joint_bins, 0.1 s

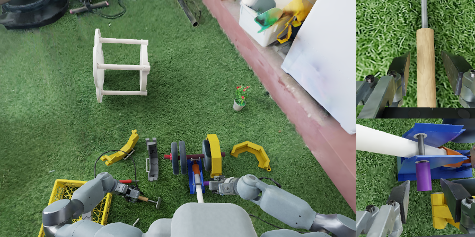R joints -47 31 -31 120 -7 -32 -36, 285 -94 206, 19 42 -89, 96 9 25, 39. L joints 40 -33 46 -65 -3 -29 41, 223 290 16, -15 -56 -81, -97 25 1, 37. Camera 63 58 1472, 43 2 -90, 3 -100 -1

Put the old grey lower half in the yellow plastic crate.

128 128 128 128 128 128 128 100 127 132 128 125 126 128 130 93
